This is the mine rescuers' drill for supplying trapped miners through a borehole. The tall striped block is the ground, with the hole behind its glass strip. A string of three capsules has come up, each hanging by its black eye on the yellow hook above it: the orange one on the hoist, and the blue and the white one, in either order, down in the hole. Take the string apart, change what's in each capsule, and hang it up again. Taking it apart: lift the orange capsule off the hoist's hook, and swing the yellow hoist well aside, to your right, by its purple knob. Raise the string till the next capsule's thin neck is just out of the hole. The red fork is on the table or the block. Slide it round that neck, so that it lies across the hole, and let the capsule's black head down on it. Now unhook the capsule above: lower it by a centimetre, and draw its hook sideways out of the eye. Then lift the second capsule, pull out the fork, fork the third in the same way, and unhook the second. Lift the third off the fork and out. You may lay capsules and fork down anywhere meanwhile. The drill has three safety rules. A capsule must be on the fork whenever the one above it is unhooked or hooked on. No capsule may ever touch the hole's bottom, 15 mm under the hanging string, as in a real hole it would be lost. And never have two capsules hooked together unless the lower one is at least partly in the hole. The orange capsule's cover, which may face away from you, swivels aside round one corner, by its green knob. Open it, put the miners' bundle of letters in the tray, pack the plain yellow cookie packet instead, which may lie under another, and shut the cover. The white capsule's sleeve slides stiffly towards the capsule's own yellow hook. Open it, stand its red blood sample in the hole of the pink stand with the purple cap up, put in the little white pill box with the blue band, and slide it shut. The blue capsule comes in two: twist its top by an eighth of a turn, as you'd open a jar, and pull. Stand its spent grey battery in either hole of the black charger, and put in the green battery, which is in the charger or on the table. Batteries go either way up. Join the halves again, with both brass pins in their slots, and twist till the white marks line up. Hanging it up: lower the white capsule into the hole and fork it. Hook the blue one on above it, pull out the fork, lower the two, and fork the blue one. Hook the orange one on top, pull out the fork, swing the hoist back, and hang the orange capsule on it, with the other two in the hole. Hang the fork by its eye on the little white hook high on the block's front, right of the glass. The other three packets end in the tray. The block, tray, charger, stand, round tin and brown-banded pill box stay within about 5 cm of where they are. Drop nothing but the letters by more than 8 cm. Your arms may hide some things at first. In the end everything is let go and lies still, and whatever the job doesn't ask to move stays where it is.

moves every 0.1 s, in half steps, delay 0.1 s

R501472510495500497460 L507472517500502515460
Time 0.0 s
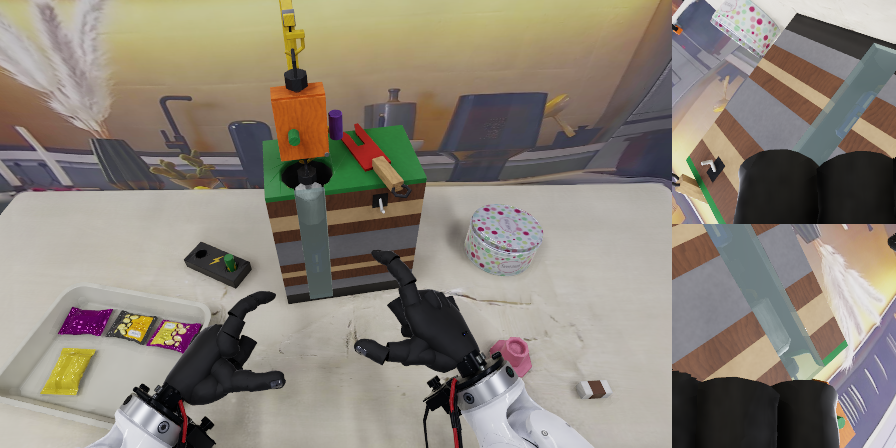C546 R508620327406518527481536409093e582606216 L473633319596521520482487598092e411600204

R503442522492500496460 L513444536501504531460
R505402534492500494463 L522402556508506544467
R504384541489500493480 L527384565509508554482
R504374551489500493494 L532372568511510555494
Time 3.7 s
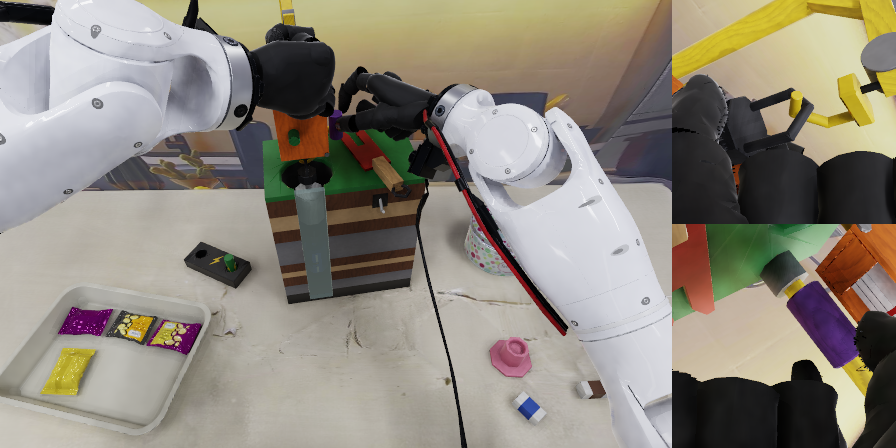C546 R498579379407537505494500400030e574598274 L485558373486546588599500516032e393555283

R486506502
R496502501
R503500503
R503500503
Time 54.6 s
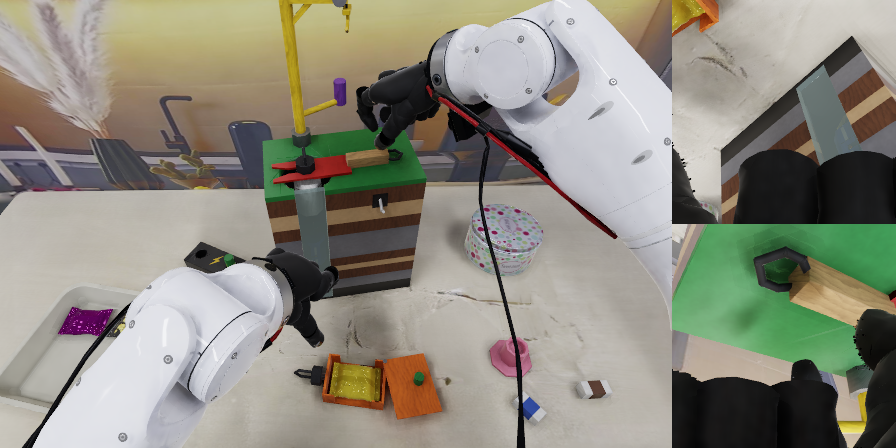C546 R511586377458590493517500401030e584577288 L484622329529596498511499599059e420609241

L433386555505502448500
L435390558505502448500
L438394568503498451500
L446396574501496451500
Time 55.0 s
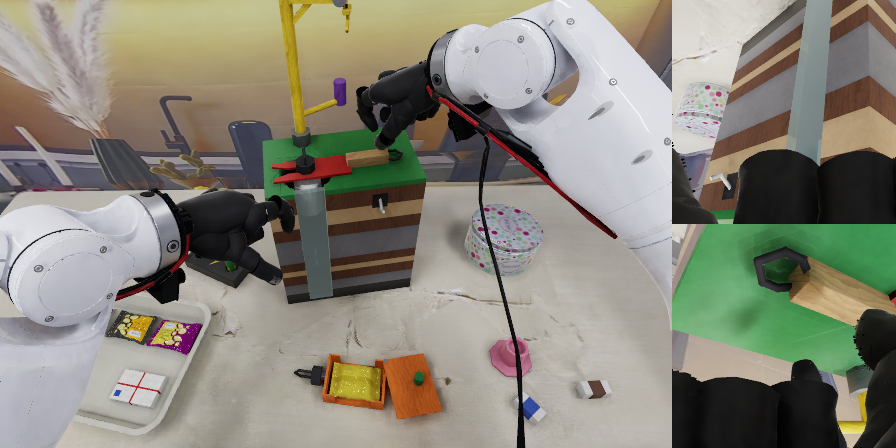C546 R511586377458590493517500401030e584577288 L474599338563577496514493599059e417607244

L468416590497488457500
L485436605495480464500
L519474605492474482500
L538508601487468498500
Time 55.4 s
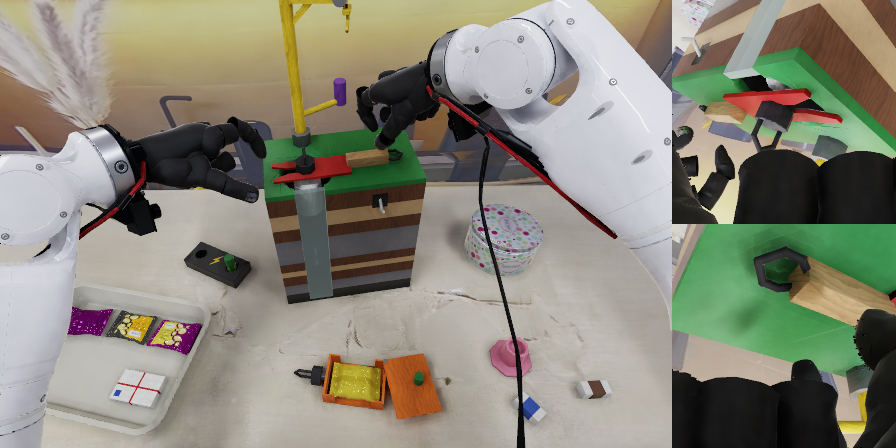C546 R511586377458590493517500401030e584577288 L468585357582557503501493600059e421606257

L546514572490478501500
L534508548494486500500
L516504524496492501500
L508498506e494496506
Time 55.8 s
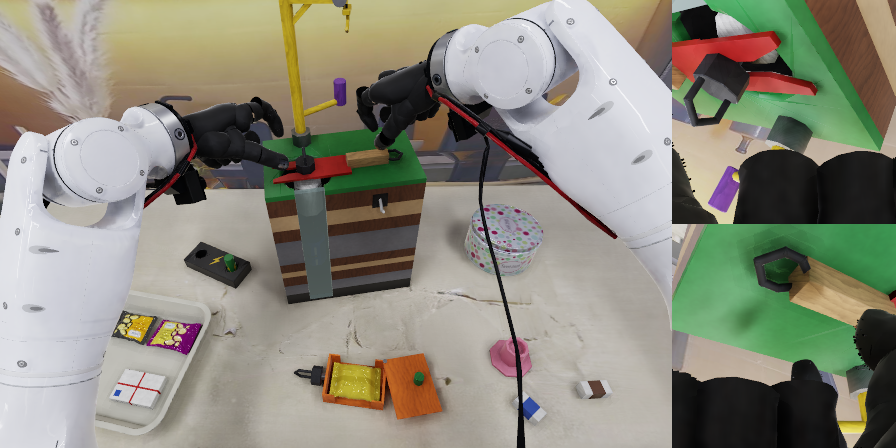C546 R511586377458590493517500401030e584577288 L475588371581558512485500599059e428604265

L501496502e490496501
hold
L503496501
hold
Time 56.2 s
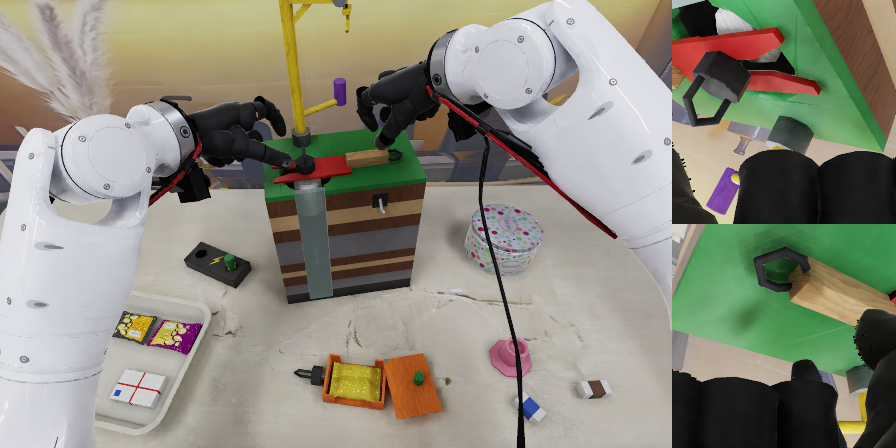C546 R511586377458590493517500401030e584577288 L475588371581558512485500599059e427603266

hold
hold
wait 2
R493514498 L513510500500500500479
R489526497 L526518502500500500479
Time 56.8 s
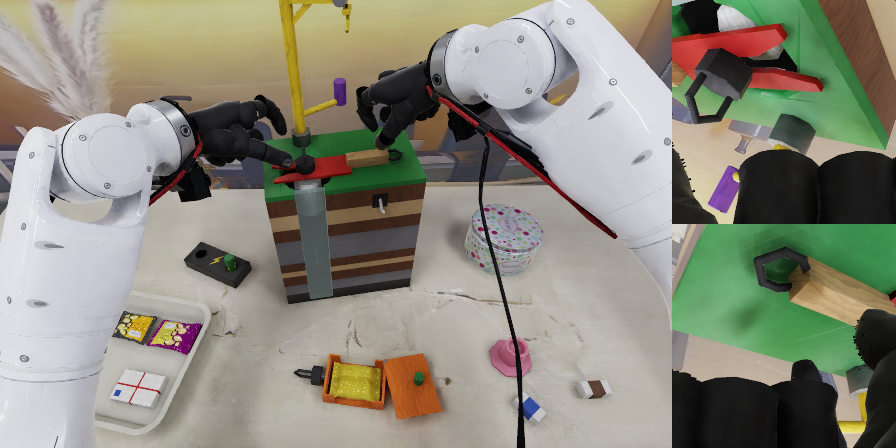C546 R511586378458590493517500401030e584578288 L476587372581558513484500599054e428603266

R484538495 L535528499499500498493
R482538495 L535530499
R482534495 L534530500
R486532496 L532524501
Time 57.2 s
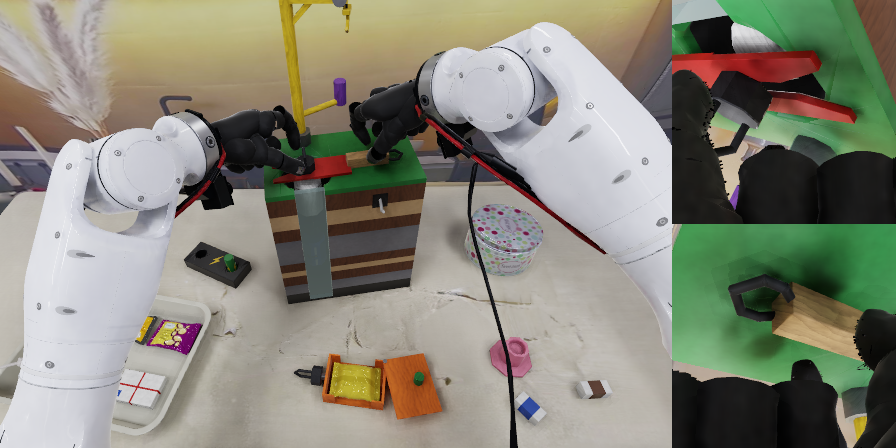C546 R508593377458591493517500401030e583580287 L482591372581557513484499599040e430604265

R493520498 L518516498
R497508499 L506508498
L500504500
hold
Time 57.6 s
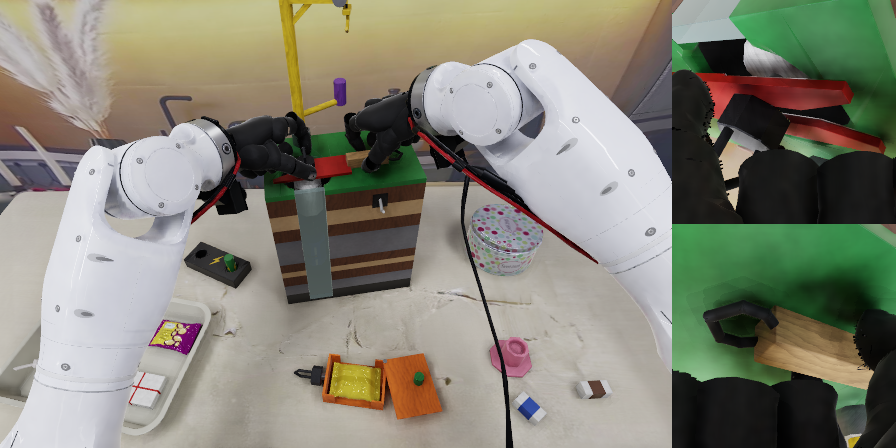C546 R507596376458590493517500401030e583581286 L485594372581557513484500599040e432605265

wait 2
R500500500500500500469 L499502498500500500460
R500500500500500500469 L499502498500500500460
R500502500500500500489 L499504498498500501480
R500502500500500500489 L499502498498500501480
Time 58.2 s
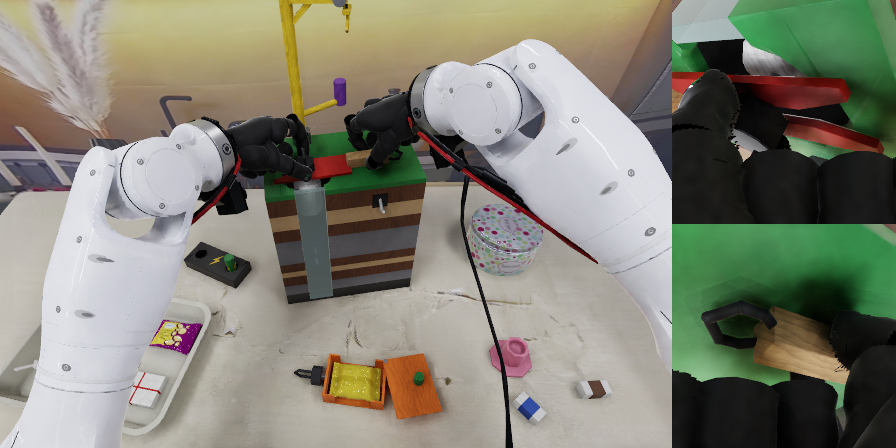C546 R507596376458590493517500401015e583581286 L485594372581557513484500599024e432605265

R500500500500500500489 L499502498499502503480
hold
hold
hold
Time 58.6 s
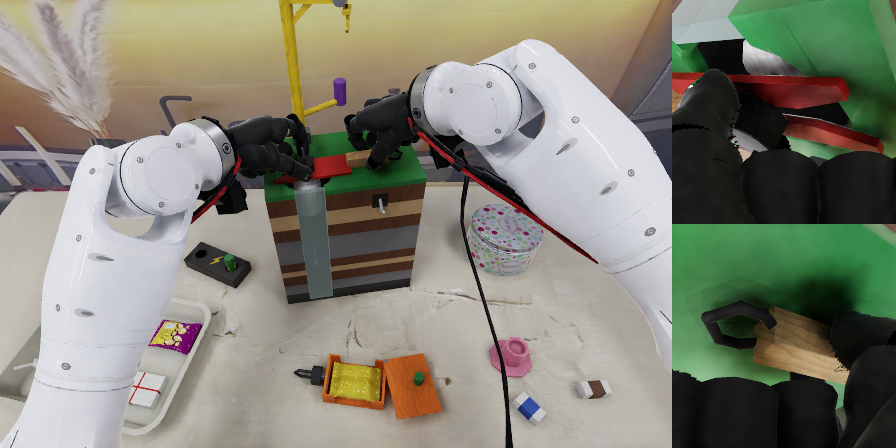C546 R507596376458590493517500401015e583581286 L485594372581557513485500599024e432605265

hold
L500494500
L501484502499504503490
R525498505 L501486504
R549496508 L501488504
R576496514 L503494501
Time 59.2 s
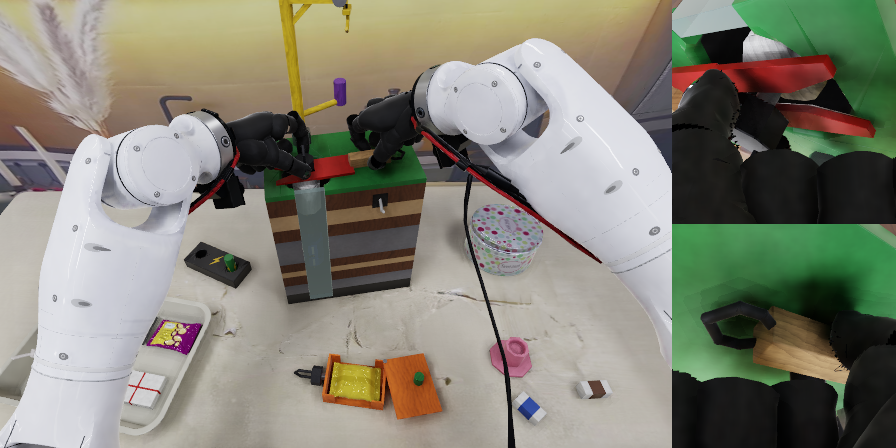C546 R509596377458590492517500402015e584581286 L485593372580559510487501599024e431604267

R583498516 L501494502
R576500514 L501494502
R560500510 L501492502
R532500507 L501492502
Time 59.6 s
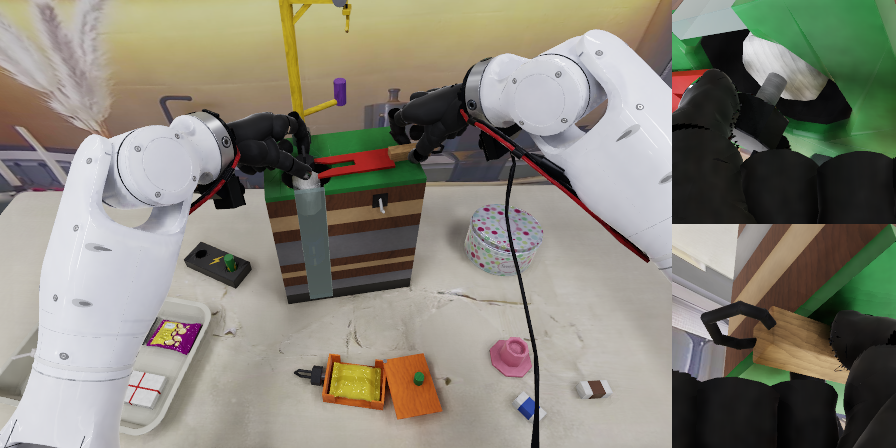C546 R524595379458591492517500401015e590579283 L485593372580559510487501599024e431604267

R511498503 L501492502
L501492502
L501492502
L500494500
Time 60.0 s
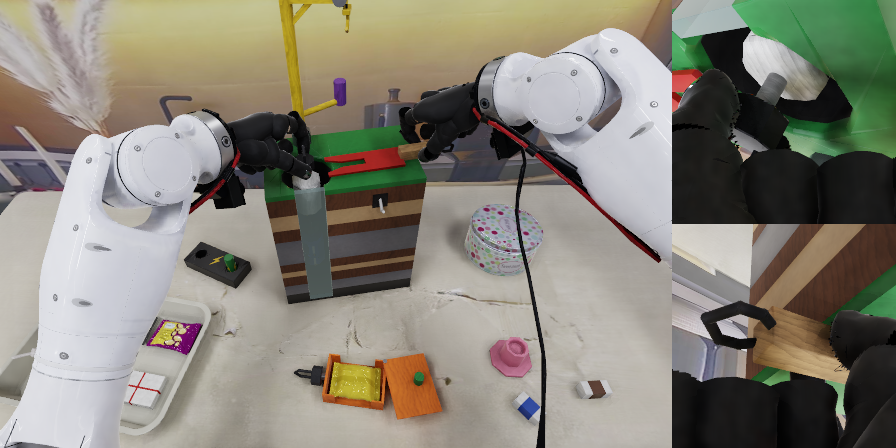C546 R527596380458591493517500401015e591579282 L485593372580559510487501599024e431604267

L500496500
hold
hold
L500474500
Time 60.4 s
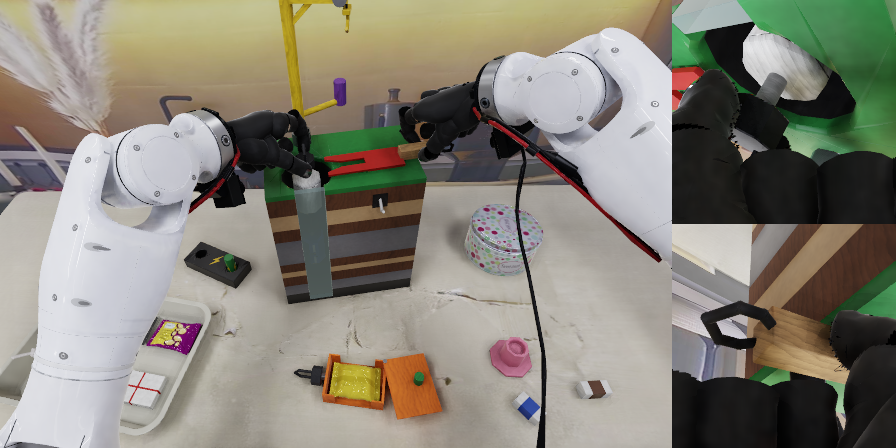C546 R527595380458590493517500401015e592579282 L485592372580559510487500599024e431603267

L500448500
L499424503
L499420503
L501420502
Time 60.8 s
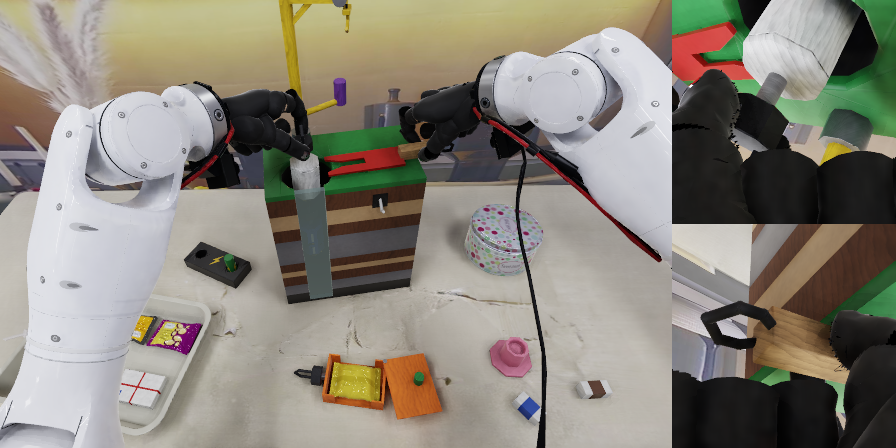C546 R527595380458590493517500401015e592579282 L485582372580559510487501599024e431600272

L501420502
L499420503
L499418503
L501432502
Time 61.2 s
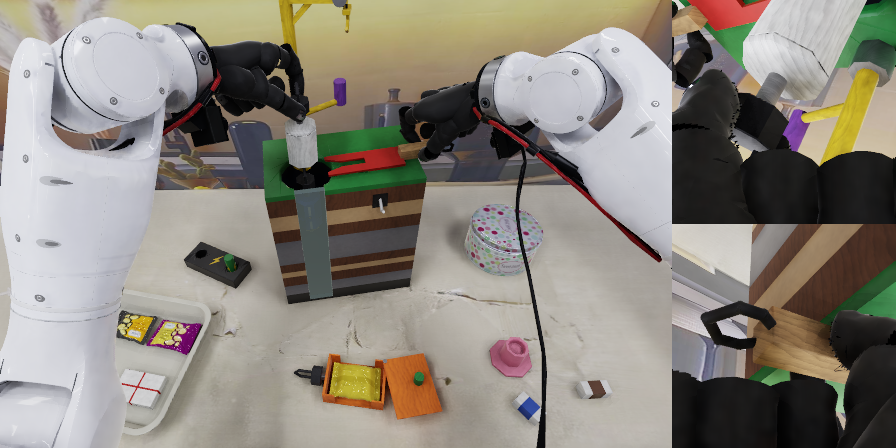C546 R527595380458590493517500401015e592579282 L485567372580559510487501599024e432594280

L501446502
L498474501
L498490501
hold
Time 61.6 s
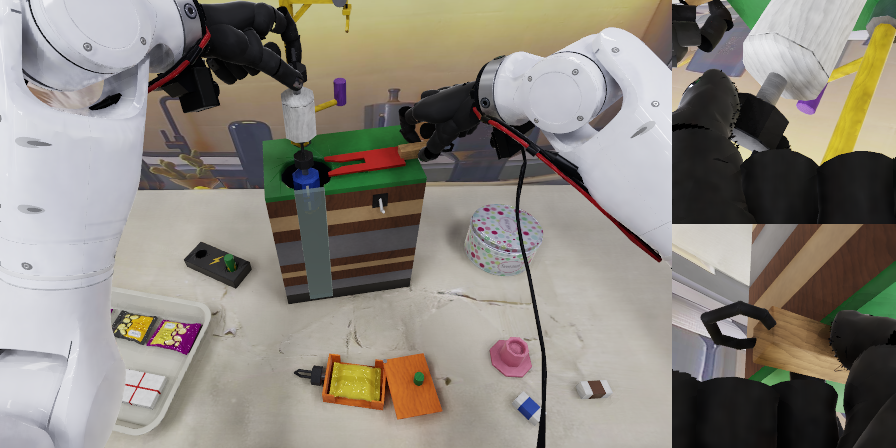C546 R527595380458590493517500401015e591579283 L485558372580559511487500599024e432589285

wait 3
R475502493498504501490 L502502506497500499490
R452502488495506504490 L503502510495500497490
R430502484 L504502505
R431504486
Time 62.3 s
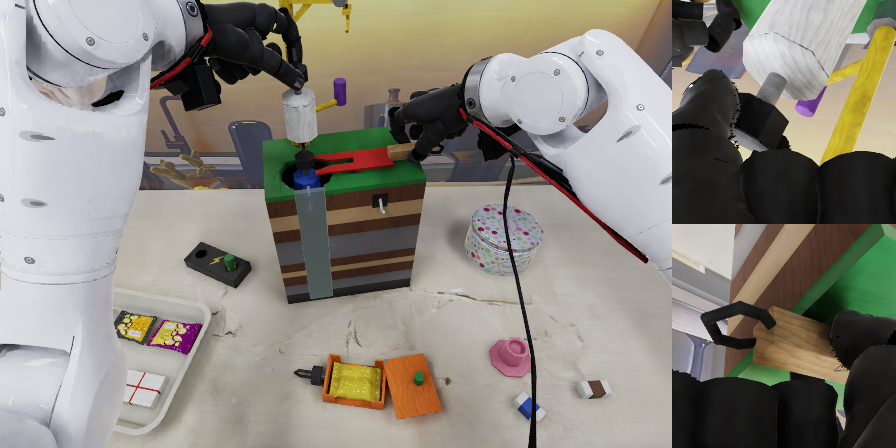C546 R521595379456590492514498401015e589580283 L485558373581558510487502599024e432589285

R438502488
R449500491
R460502494501500497490
R467504494
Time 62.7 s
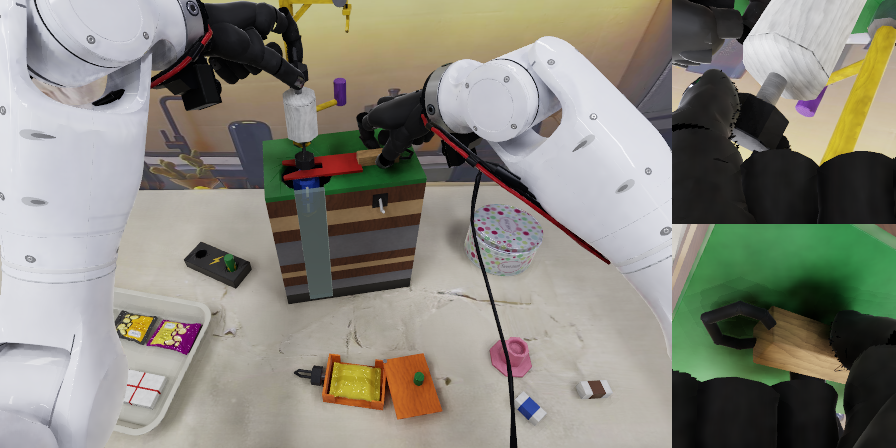C546 R510596377456590492514498401015e584581286 L486558373581558509487503599024e432589285

R480502496
R491500499 Le489498499
Le489498499
hold
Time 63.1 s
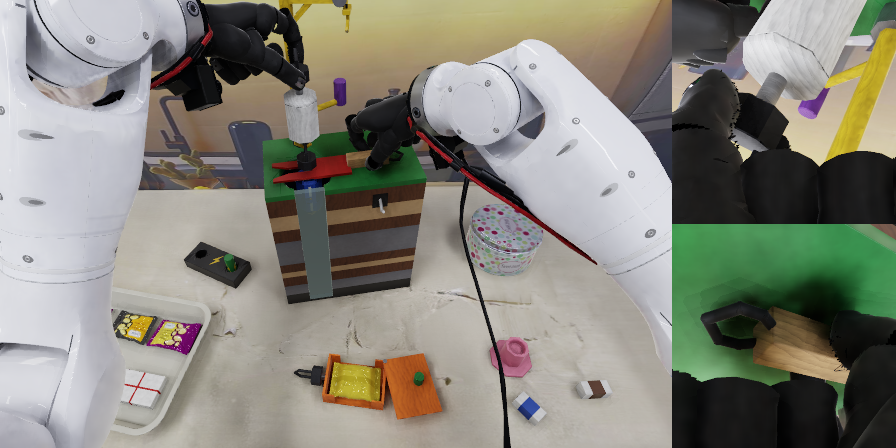C546 R507596376457590492514498401015e583582286 L486558373581558509487503599024e432589285

hold
hold
R500502500499500498519
R500500500499500498519
R500500500500500500512
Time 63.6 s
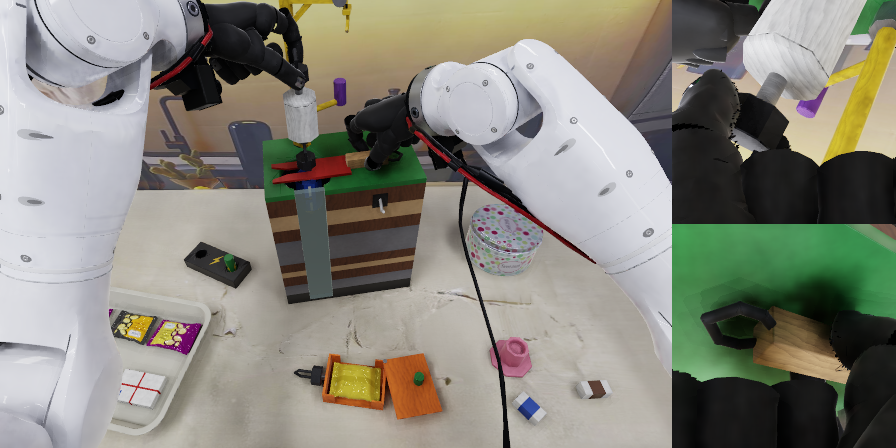C546 R507596376458590492514498401021e582582287 L486558373581558509487503599024e431588285

hold
hold
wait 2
R511478501 L500508500
R520456504 L500518500
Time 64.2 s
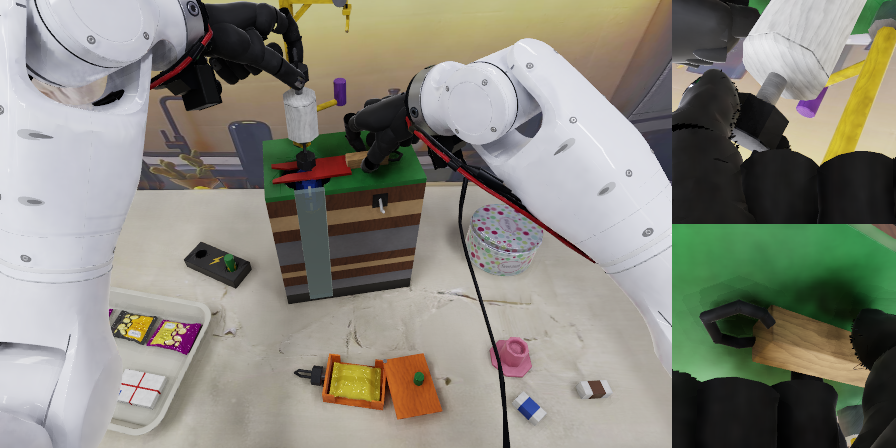C546 R507596376458590492514498401028e583581287 L486558373581558509487502599024e431589285

R524446509 L499526498
R521452506 L499526498
R513474502 L486516496
R507490502 L473508494
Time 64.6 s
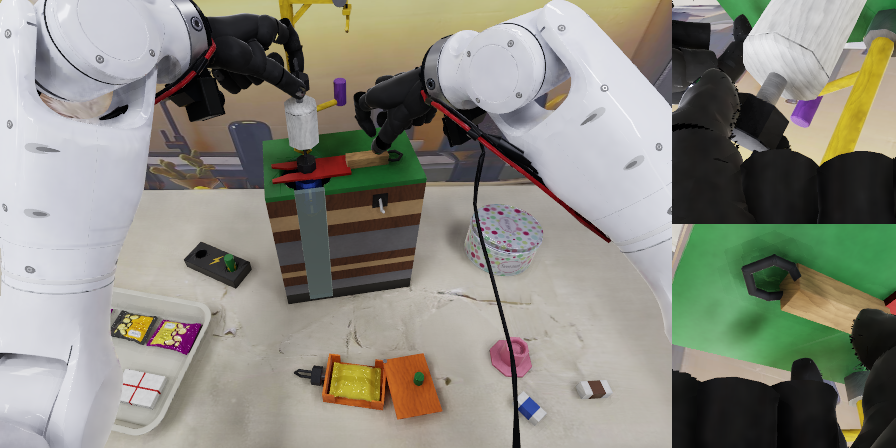C546 R511587377457590492514498401028e584578288 L485562373581558509487502599024e431590283

L470494497
L476484497
L485470498
L491462499
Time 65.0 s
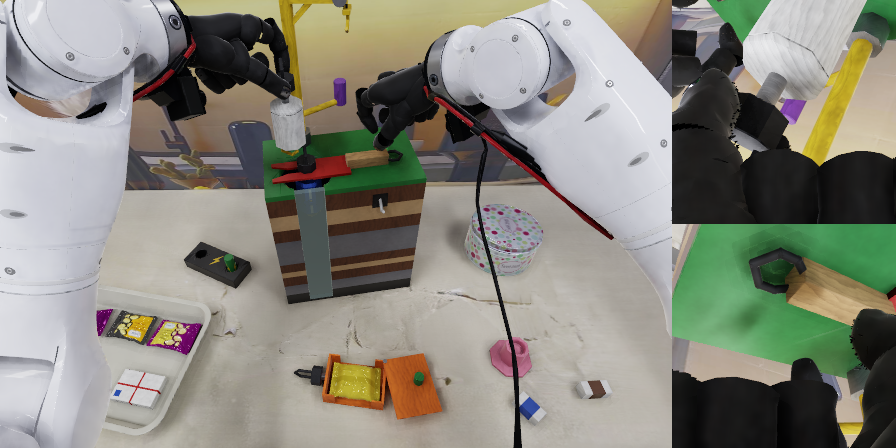C546 R511586377457590492514498401028e584578288 L481560373581558509487503599024e429590283

L496476499
L496492501
hold
hold
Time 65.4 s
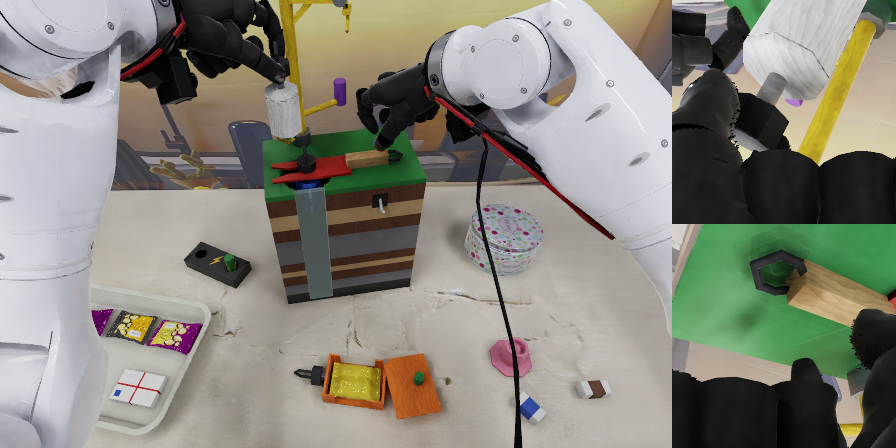C546 R511587377458590492514498401028e584578288 L480556373581558509487502599024e428588285

hold
R496498482515492500529
R495496466529484497529
R495502445541476498513
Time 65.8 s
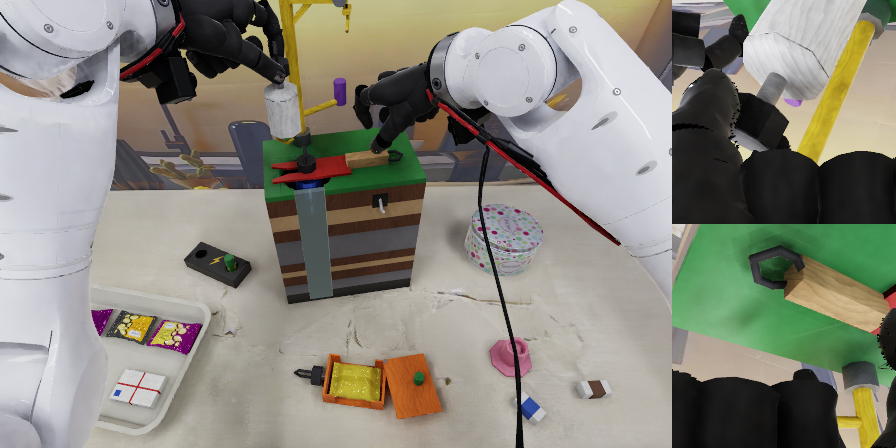C546 R511586376458591495516503401044e585578287 L480556373581558509487502599024e428587285

R494502433549470497500
R493506425549468497500 L496506482513506500490
R490502423549468497500 L494510466525514500490
R493504425549468497500 L487530445539522503490e466564418
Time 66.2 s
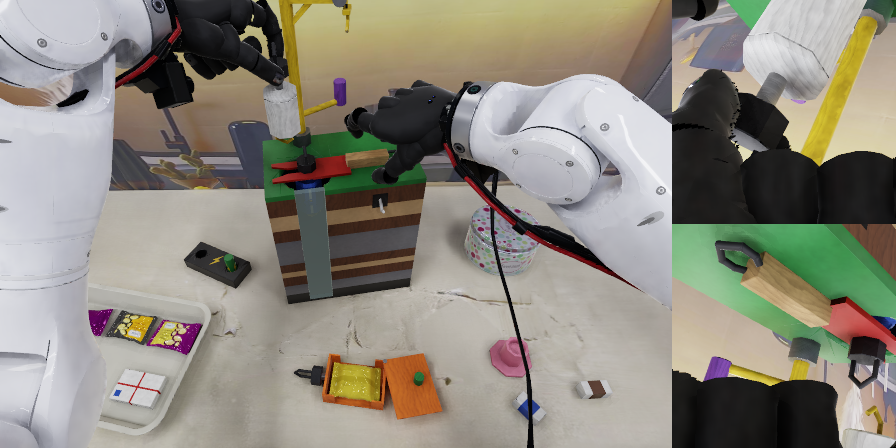C546 R510585363458588522538539416056e599583271 L480556370581557510491496599024e427590282

R491504425549468497500 L483542432549526501490e460570393
R494506427549470495500 L480552424549528503490
R494504427549468495500 L482552424547530504490
R494504428549468497500 L487548414539538504490
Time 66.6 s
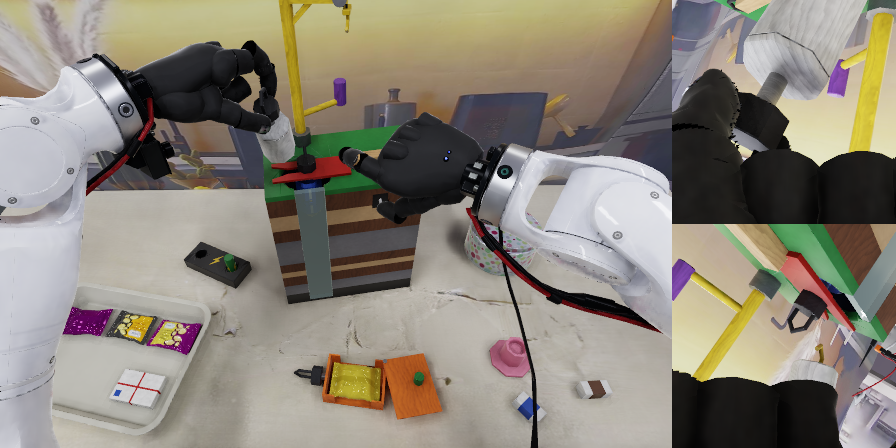C546 R509583348453576544556565448056e609581256 L477563357583555513511461591024e420602263

R495504430549470497500 L494546401532544507490
R495506430549470497500 L506532400512548511490
R495506430549468497500 L520524397492552515490
R495506432549470495500 L529510411479550521490
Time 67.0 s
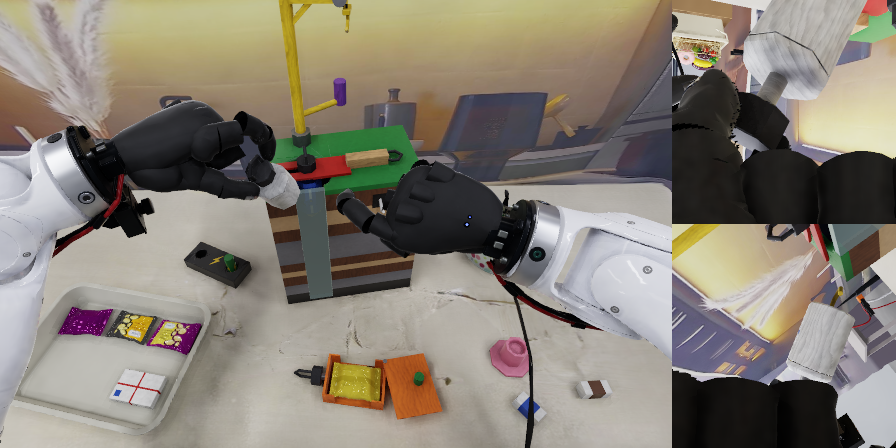C546 R507583334442557559565576490056e614577248 L477570336581558493542449575024e411603251

R496504434549470495500 L534504422469546522490
R496502434549468497500 L537496430464542524490
R497502436549470497500 L538496434462540525490e475438573
R497502436551470496500 L539492437462538525490e492442576
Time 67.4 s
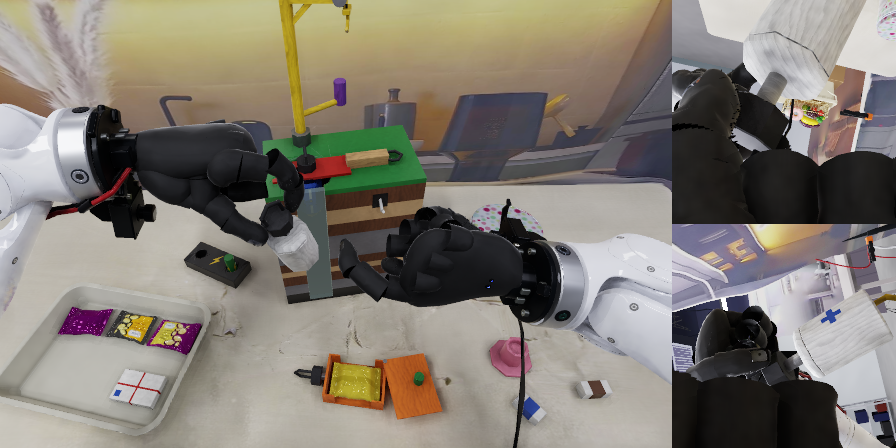C546 R506582321431538562565571529056e616575246 L483570321566562459569471566024e400593259

R494502435551470496500 L540494439460538525490
R495500437551470496500 L538494442461536523490
R494496435552468498500 L537494444462534520490e522456562
R493494439548470500500 L527494458473526515490e508456546
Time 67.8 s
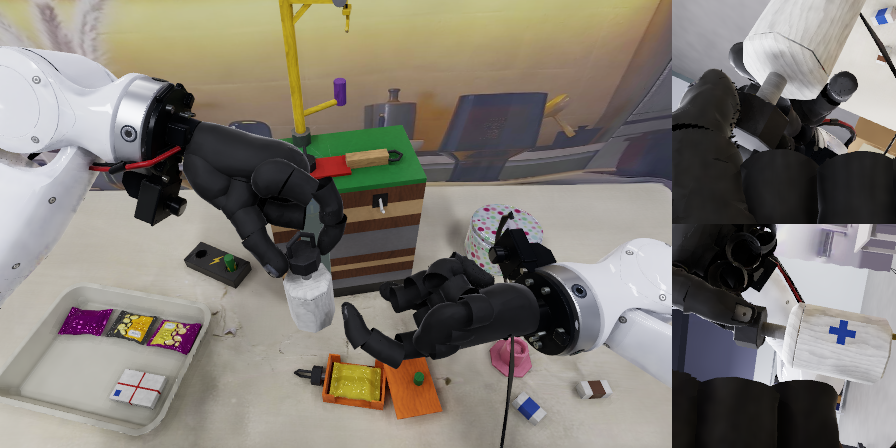C546 R505582307419517555556550567056e616575246 L491568307540554426587501548024e402583274

R494496441546472498500 L518500471483518514490
R494496454535478497500 L510502486490508507490
R496494468525484499500 L505502496e487476506
R497496484513492500500 Le482478502
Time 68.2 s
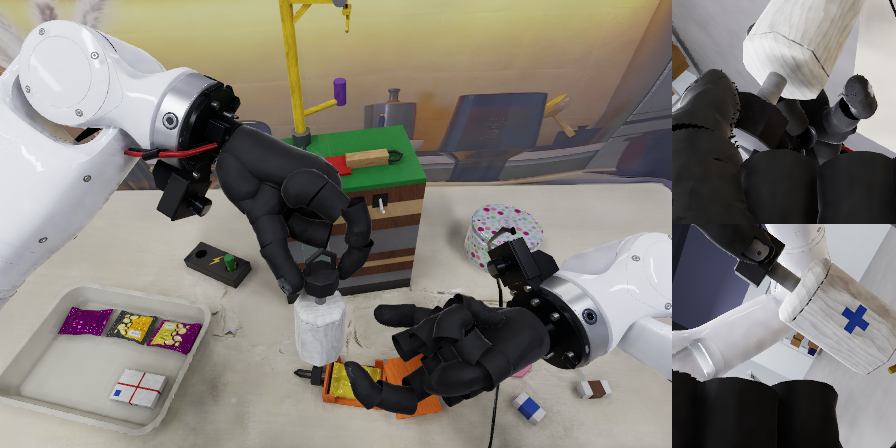C546 R505582295409503541540522589056e615575248 L495567301525545414593515535024e404577281

R498498494
hold
hold
hold
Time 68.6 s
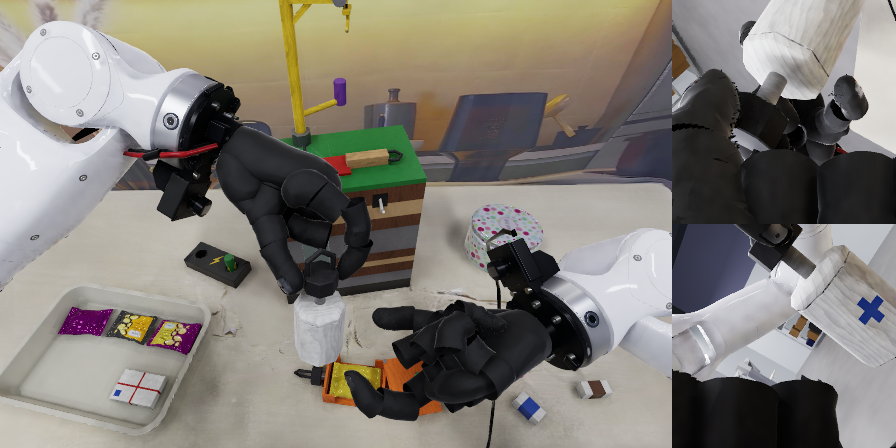C546 R504581294408501539538519590056e615576248 L495567301525545414593515535024e402575281

hold
R485500505
R469502510501498502500
R460502513501496502500
R458502513
R462500514498496501500e478514536
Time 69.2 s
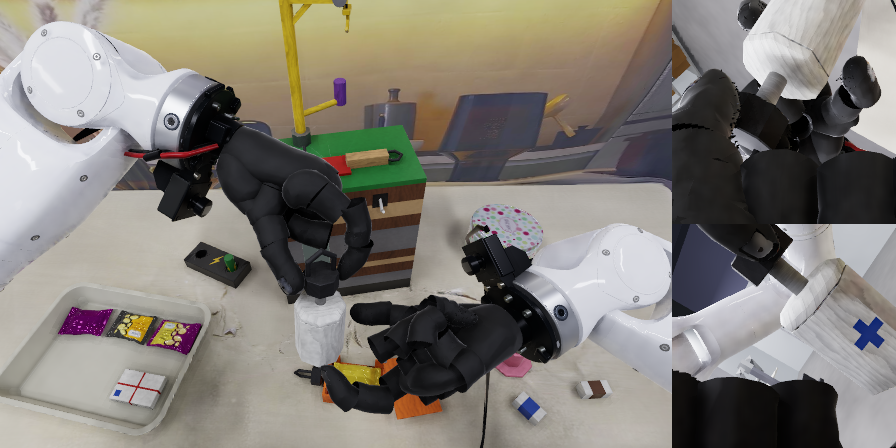C546 R498582296407500537536519591056e611581252 L495567301525545414593515535024e402575281

R468502512e482508535
R482502508
R494502502
hold
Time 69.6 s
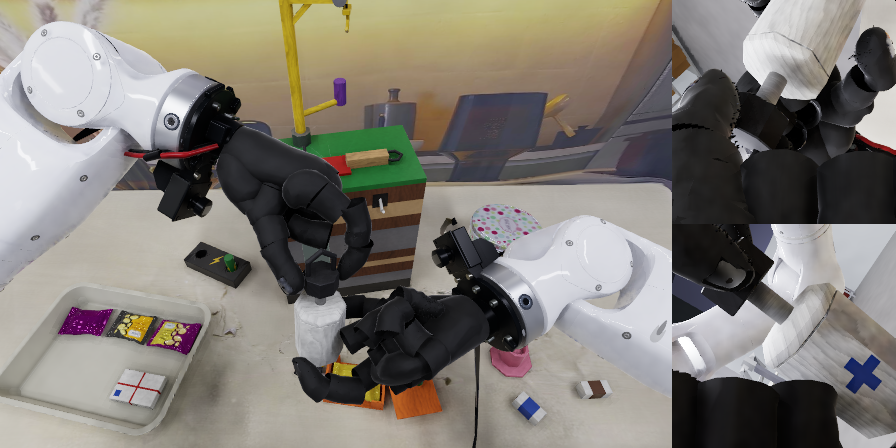C546 R493581297407500536535520592056e608583257 L495567301525545414593515535024e402575281

hold
R500502500500500500460
R500502500500500500460
R500500500500500500465
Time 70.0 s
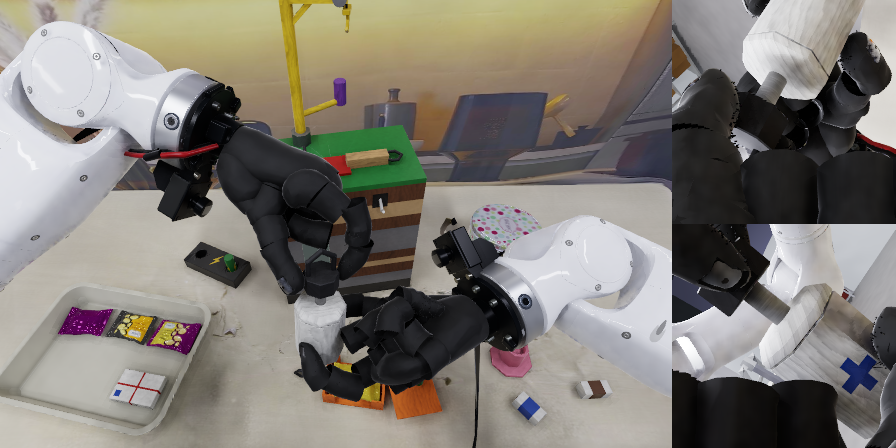C546 R493582298407500536535519592040e608583257 L495567301525545414593515535024e402575281

R500500500500500500465
R500500500500500500465
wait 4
L500500500500500500520
L500500500500500500520
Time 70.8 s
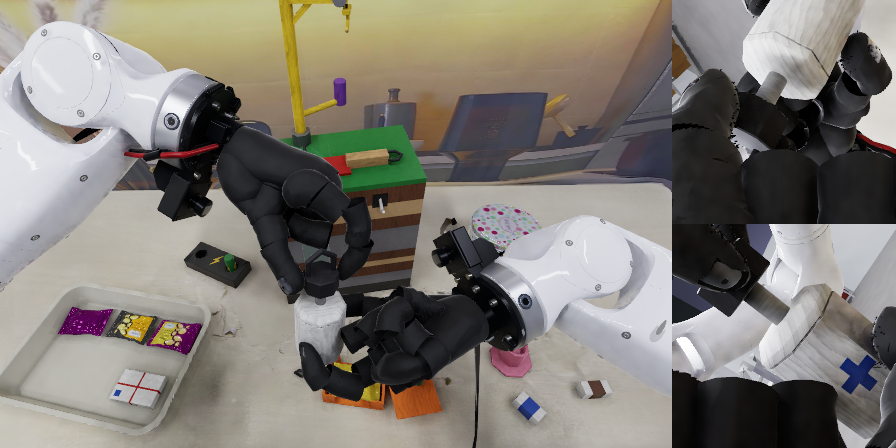C546 R493582298407500536535519592040e608583257 L495567301525545414593515535024e402575281

L500500500500500500512
hold
hold
hold
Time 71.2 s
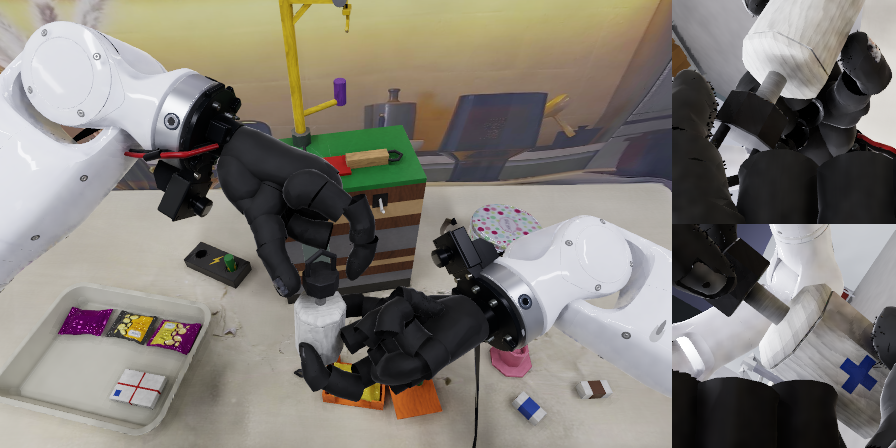C546 R493582297407500536535519592040e608583257 L495567301525545414593515535037e402575281

hold
L494490521
L487478544
L488486554503486501500
L492502555505470503500e465470488
R511508509488510495490e520478491 L495526544506456505500e441482460
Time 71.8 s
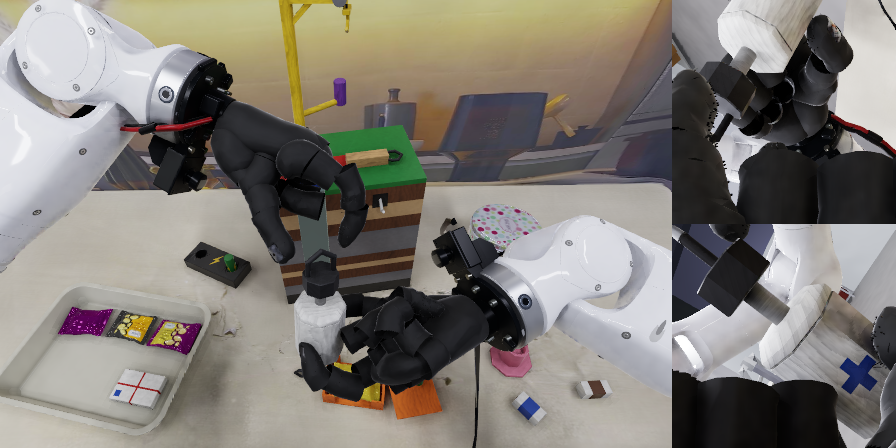C546 R493582297407500536535519592040e608582257 L493565309531546416590515541037e402573282

R524516517477520493490e533466477 L499546530507448508500
R537528524467530489490 L504554520506448506500
R544534528460536487490 L506552519506448506500
R549536529458538486490 L505550517506448506500
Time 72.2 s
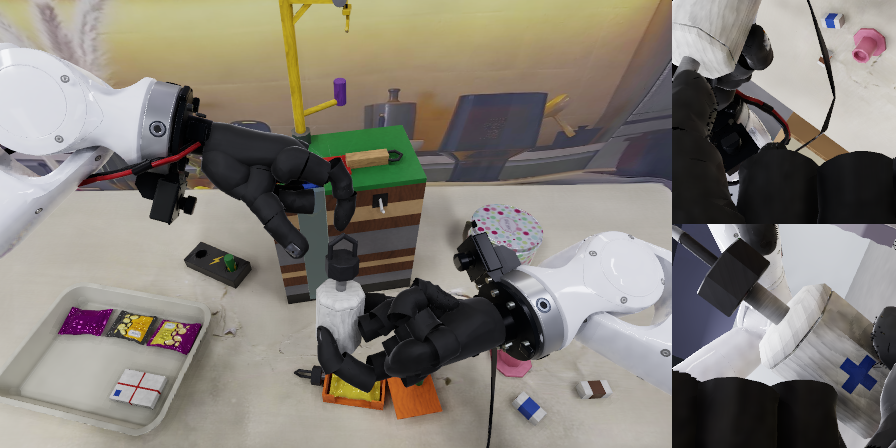C546 R499585303415513550552533579040e614576252 L493574318558552437566516573037e390571271

R548534527456538487490 L505550517506448506500
R546534527458538486490 L505550517506448506500
R543536529462540485490 L507552517506448506500
R537538530467544483490 L509554514504448505500
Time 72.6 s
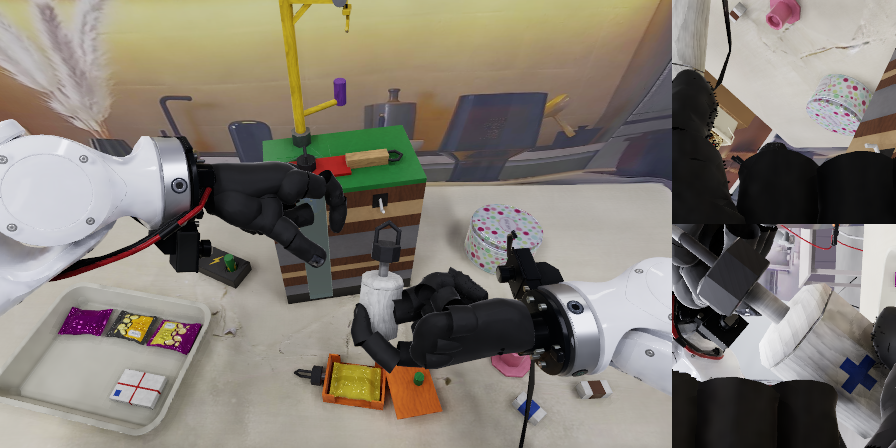C546 R509592310435538565575547547040e621564244 L494584325575558468530513594037e385573262

R532540530473546481490 L511554513504448505500
R520542529483548478490 L512550513504452505500
R512544530492550475490 L512546511504456505500
R495542523505546475490 L510536505503468503500e537548503
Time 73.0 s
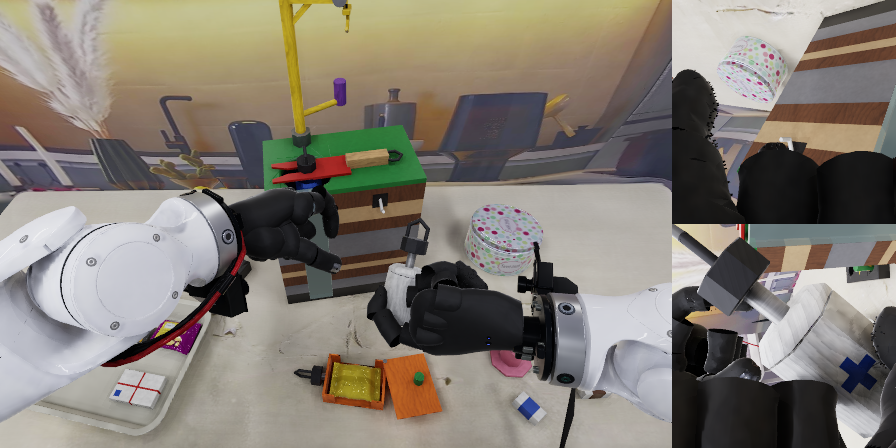C546 R516601319469557576592538508040e622558241 L494594330578562502491509599037e388579260

R481542521514544472490 L510528499501478502500e534540500
R470540518521540473490 L505518496498490501500
R465538515525536473490 L503508497
R463542516526536471490 L499502498
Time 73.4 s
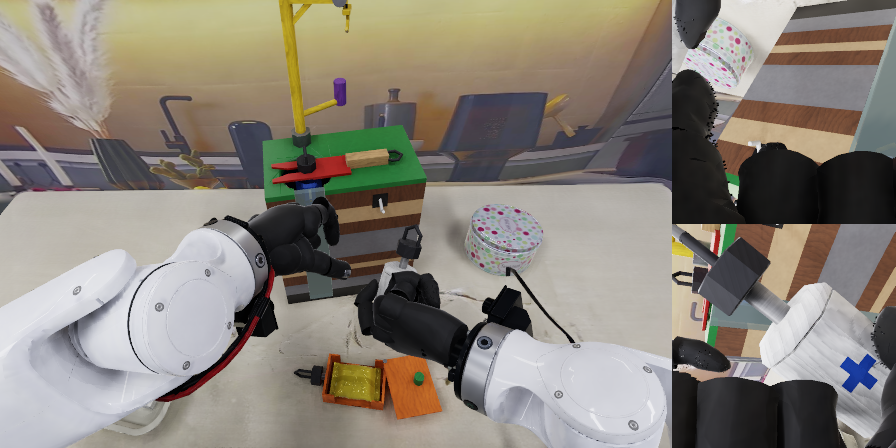C546 R514609326509547588596519480040e614577243 L496598331577563513478507597037e394585261

R463546516528534468490
R463544516526532471490
R466544517525530471490 Le507514489
R473536513518522478490 Le509516489
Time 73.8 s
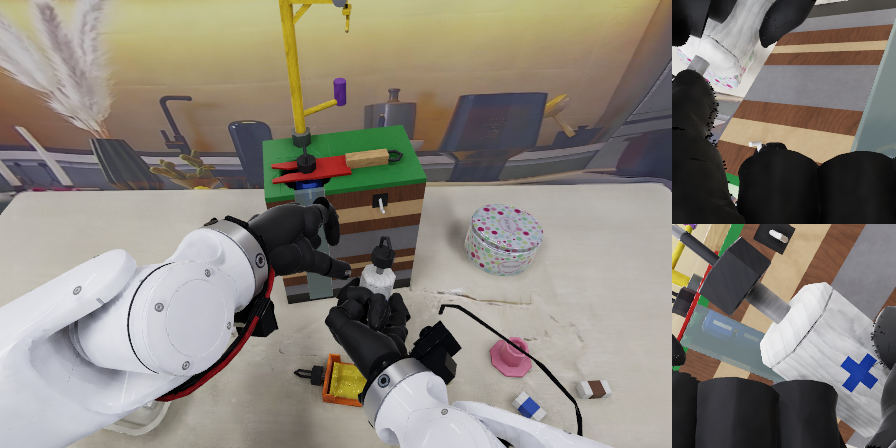C546 R508616330540521589590505458040e596599246 L496598331576563513478507597037e394586261

R482528508512516484490e453520536
R493514504506508492490e481502533
R492502502
R498500501
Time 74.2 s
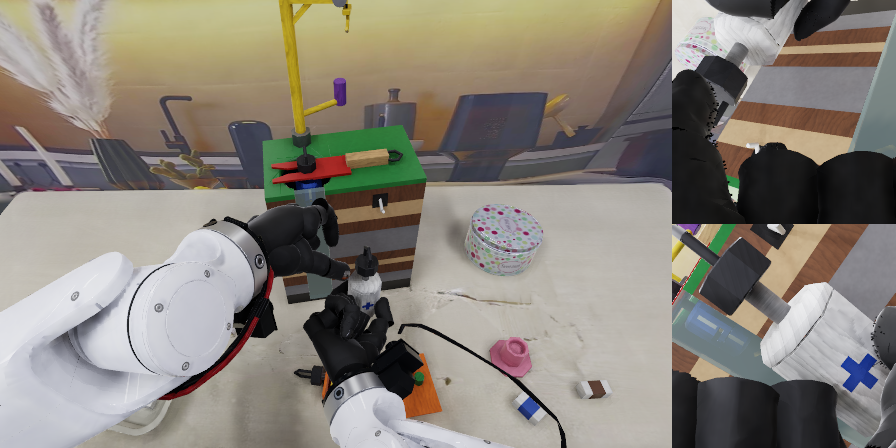C546 R505620332550511586586500449040e586604251 L496598331576563513477507597037e395587260

hold
hold
L514510504
L527518506
L533526506
